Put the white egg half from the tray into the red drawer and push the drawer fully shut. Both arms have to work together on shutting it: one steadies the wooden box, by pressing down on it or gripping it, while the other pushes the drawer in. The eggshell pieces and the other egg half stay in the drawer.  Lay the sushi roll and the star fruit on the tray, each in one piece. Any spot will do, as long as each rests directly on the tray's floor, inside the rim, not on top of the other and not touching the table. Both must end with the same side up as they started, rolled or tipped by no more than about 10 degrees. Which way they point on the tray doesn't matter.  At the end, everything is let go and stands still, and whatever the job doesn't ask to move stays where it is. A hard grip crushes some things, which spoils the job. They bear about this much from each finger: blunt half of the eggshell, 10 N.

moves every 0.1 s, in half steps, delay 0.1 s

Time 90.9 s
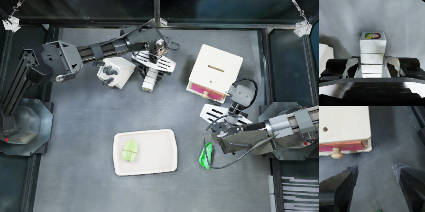C575 R554694297528577558591497459047 L492723329494598479406502535037

L515396495504494493490
L516368482504490493490
L512390455502488494490
L512418431501490496490
L509440418501494498490
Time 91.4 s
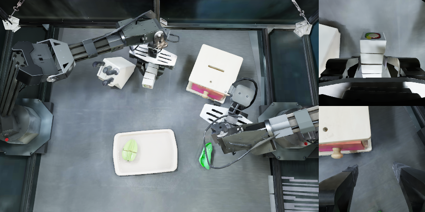C575 R554694297528577558591497459047 L493707325496598479404502527037

L507460411500494500490
L506472410501492498490
L506480410500492497490
L506480434
L508484436501494496490
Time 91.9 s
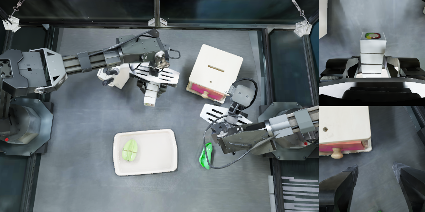C575 R554694297528577558591497459047 L494704307495597478402500522037

L508490428503492497490
L510490417501492496490
L509486434
L509490434501496496490
L510494433501492496490
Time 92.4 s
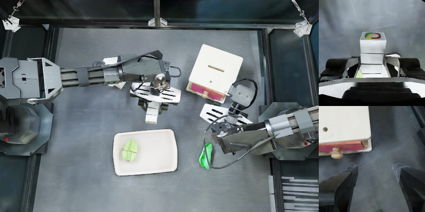C575 R554694297528577558591497459047 L496706294496598479401500516037

L511500420501490496490
L508494436
L508498436501496496490
L509502431501492496490
L511508420500492497490
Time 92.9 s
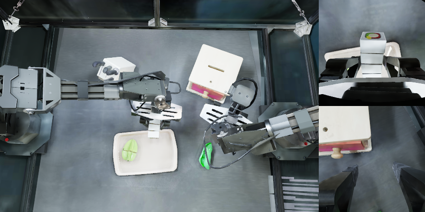C575 R554694297528577558591497459047 L497710280498598480400500509037

L506502437
L505512441500496497490
L506524447501492498490
L505530444500492500490
L501524456
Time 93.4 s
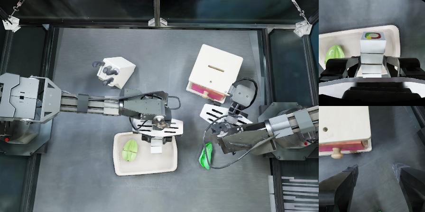C575 R554694297528577558591497459047 L499713268501598480400502504037

L499526470
L498528480
L500528482500496500490
L499522483
L497520485
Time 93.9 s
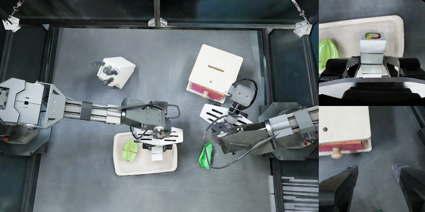C575 R554694297528577558591497459047 L499718264501598480400502502037

L499518489
L499520492
L498518493
L497520492
L497514492
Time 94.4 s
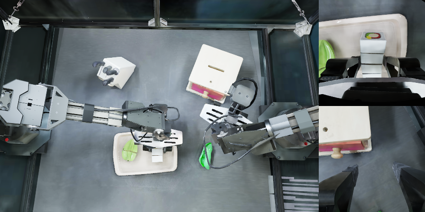C575 R554694297528577558591497459047 L499722264501598480400502502037

L497510492
L497506492
L497506492
L498504493
L497506495
L498504493
L497506492
L498504493
L498504493
L498504493
L497506492
L498504493
L497504495
L497504495500502503517
L497504495500502503517
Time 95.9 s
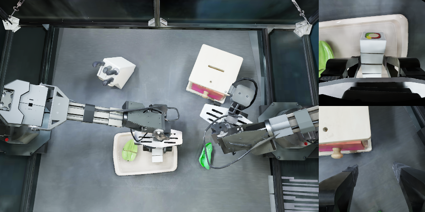C575 R554694297528577558591497459047 L499723264501598480400502502041

L500504494500502500513
L502500494
L500498494
L500498494
L500498494
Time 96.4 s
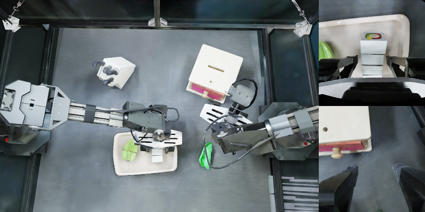C575 R554694297528577558591497459047 L499723263501598480400501502054

L508472494500502497500
L519444493499500492500
L518420494499500492500
L514404496499500492500
L491392508
L471386522500500497500
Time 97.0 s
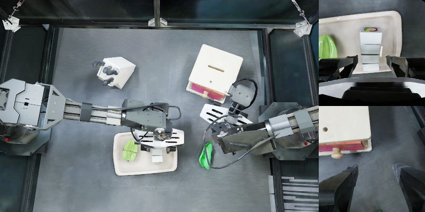C575 R554694297528577558591497459047 L500712263502598479400502503054

L447392541500500500500
L427412558502498504500
L424422564
L430428561
L449448541
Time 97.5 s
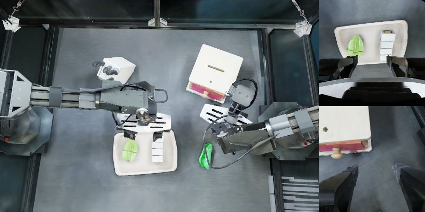C575 R554694297528577558591497459047 L486694274500598479400501502054

L469468527
L481482513
L485484511
L485482511
L486482514
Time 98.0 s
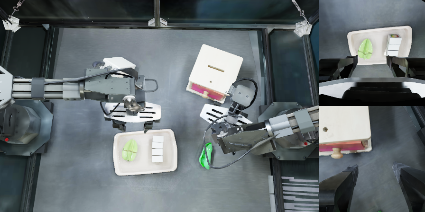C575 R554694297528577558591497459047 L482690277500598479400501502054

L490486512
L494490508
L496492505
L497492503
L497492503
L497492503
L497492503
L497492503
L497492503
L500490503
L500492503
L500492503
L500492503
L500492503
L500492503
L500494503
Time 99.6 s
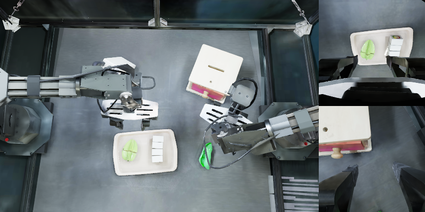C575 R554694297528577558591497459047 L480689278500598479400501502054

L500496503
hold
hold
hold
hold
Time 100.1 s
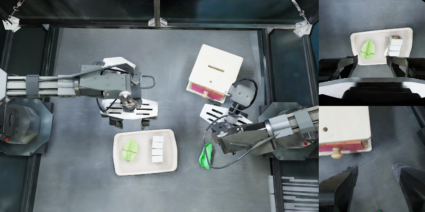C575 R554694297528577558591497459047 L480688278501598479400501502054

hold
hold
hold
hold
hold
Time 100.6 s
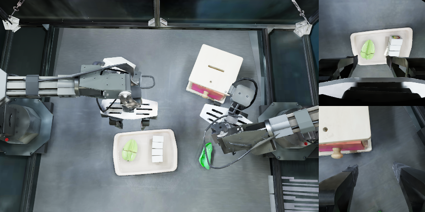C575 R554694297528577558591497459047 L480688278501598479400501502054

hold
hold
hold
hold
hold
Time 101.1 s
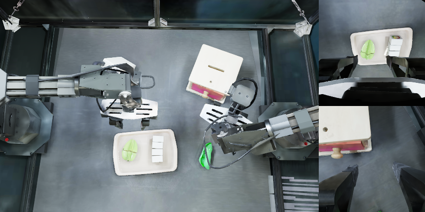C575 R554694297528577558591497459047 L480688278501598479400501502054

done
